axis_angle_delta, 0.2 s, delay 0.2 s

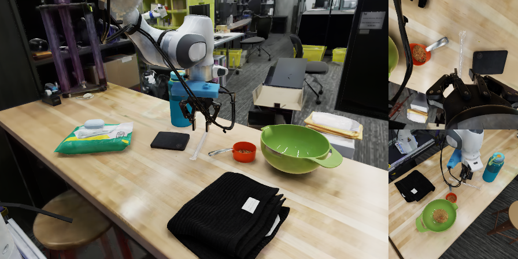R 636 15 67, 1 -1 -100, -35 94 -1, 42. Camera -8 -452 473, 70 54 -46, 60 -80 -3

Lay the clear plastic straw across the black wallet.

position: 0.1 -0.1 -0.2; rotation: 0.43 0.84 0.34 0.6; gripper: 4.2
